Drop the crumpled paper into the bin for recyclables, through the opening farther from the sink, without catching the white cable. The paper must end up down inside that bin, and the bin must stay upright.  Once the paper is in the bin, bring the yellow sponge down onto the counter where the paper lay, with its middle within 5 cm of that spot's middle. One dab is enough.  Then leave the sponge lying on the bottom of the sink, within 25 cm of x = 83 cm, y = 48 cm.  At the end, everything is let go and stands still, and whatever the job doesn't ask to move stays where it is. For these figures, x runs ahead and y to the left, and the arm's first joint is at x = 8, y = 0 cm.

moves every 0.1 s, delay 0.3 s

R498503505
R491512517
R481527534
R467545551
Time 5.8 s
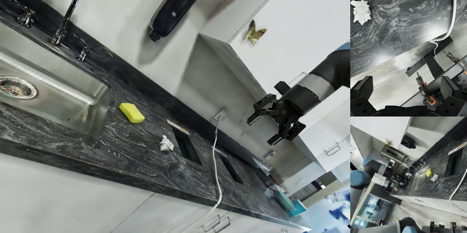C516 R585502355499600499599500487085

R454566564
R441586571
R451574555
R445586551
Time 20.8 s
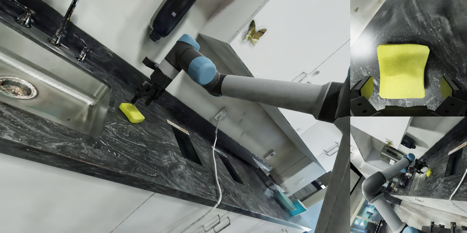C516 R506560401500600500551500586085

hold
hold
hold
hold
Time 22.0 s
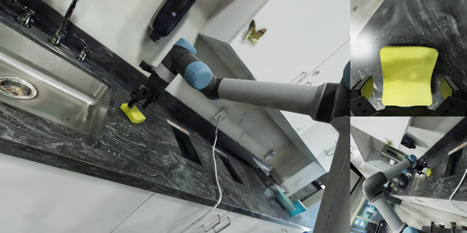C516 R505567401500600501551500586085

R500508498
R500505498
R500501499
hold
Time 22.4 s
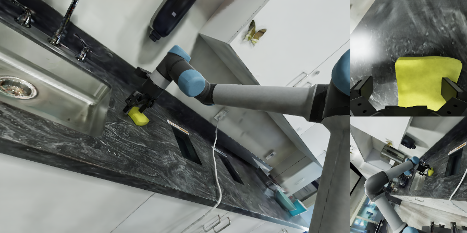C516 R505572400500600501552499586085

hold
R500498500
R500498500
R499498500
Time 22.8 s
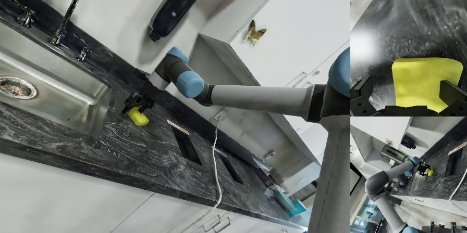C516 R505573400500600500552500586085

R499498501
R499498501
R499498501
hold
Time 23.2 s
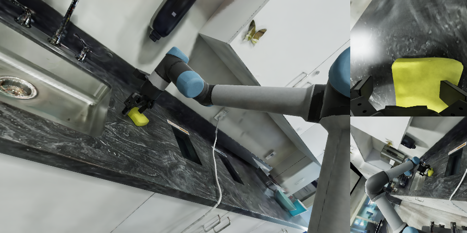C516 R505573400500600500552500586085

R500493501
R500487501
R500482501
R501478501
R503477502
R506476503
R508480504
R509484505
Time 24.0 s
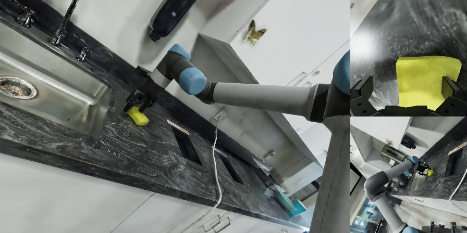C516 R505569400500600500552500586085

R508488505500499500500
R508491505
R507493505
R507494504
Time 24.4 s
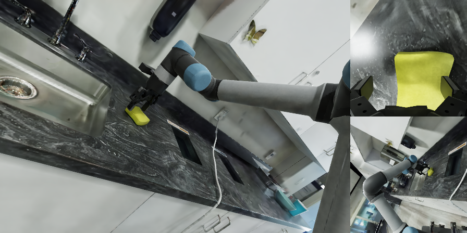C516 R507565400501600500551500586085

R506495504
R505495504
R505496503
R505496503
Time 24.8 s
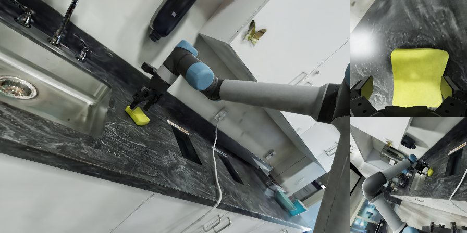C516 R508564401501600499550500586085

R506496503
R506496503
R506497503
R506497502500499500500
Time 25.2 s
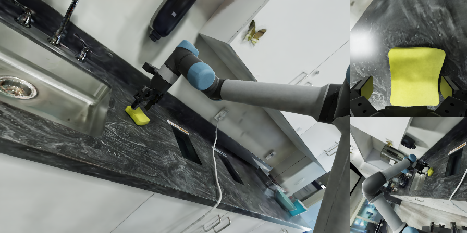C516 R509563401501600500550500586085

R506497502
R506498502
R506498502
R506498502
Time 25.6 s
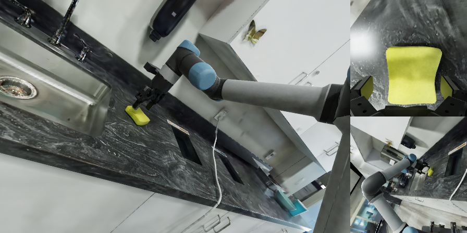C516 R510563402500600500550500587085

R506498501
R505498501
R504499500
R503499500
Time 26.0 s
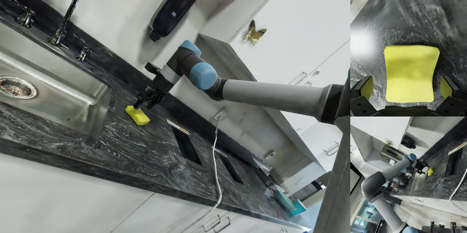C516 R510562403500600500549500587085

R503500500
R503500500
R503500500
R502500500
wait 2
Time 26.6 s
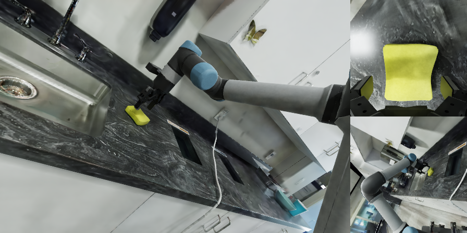C516 R511562403500600500550500587085

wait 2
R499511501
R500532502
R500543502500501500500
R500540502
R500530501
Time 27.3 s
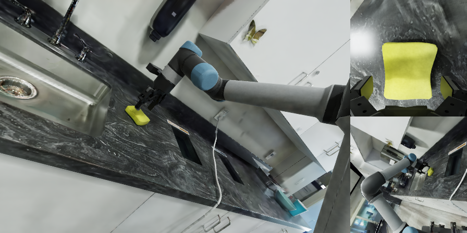C516 R511563403500600500550500587085

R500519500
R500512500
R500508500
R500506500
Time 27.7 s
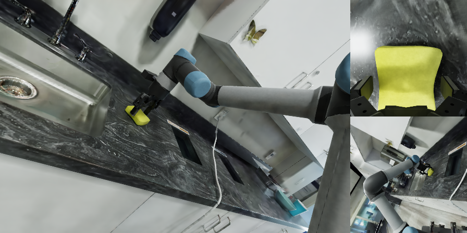C516 R511571403500600500550500586085

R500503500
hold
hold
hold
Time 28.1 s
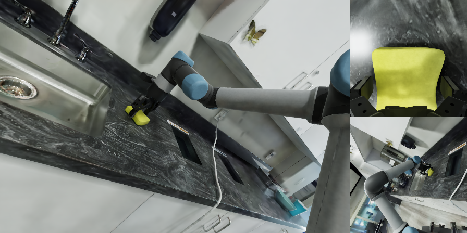C516 R511573403500600500550500586085

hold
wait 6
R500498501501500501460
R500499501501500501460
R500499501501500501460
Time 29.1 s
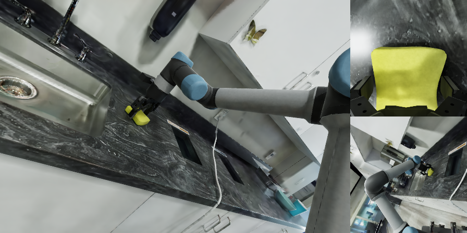C516 R512573403501600499550500586085

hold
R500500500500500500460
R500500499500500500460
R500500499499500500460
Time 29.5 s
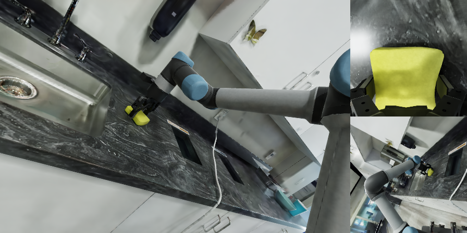C516 R511572403500600500551500586066

R500500499499500500460
R500494499
R500488499
R500482500
